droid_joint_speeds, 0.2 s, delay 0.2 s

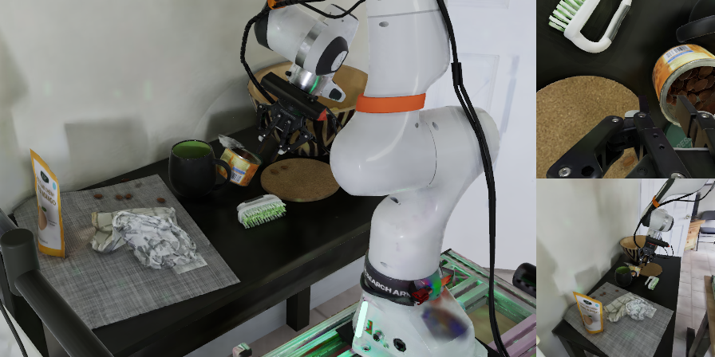R joints -17 18 -5 -129 47 139 2, 514 -129 88, 19 43 -88, 86 35 36, 32. Camera -604 737 865, 68 -53 -51, -61 -79 0

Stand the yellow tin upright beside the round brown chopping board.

[-0.01, 0.00, 0.01, 0.00, 0.00, 0.01, 0.00, 0.64]
